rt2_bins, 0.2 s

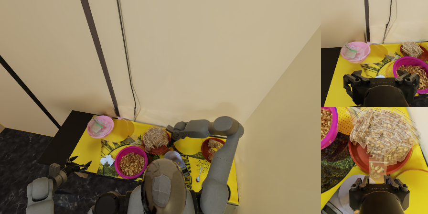R 469 -93 92, 9 20 -98, 85 -52 -3, 39. L 294 470 289, 74 -29 -60, -34 -94 3, 102. Camera -116 23 1304, 63 -4 -77, -3 -100 2

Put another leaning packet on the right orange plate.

0 121 84 127 111 138 125 255 128 128 128 128 128 128 0
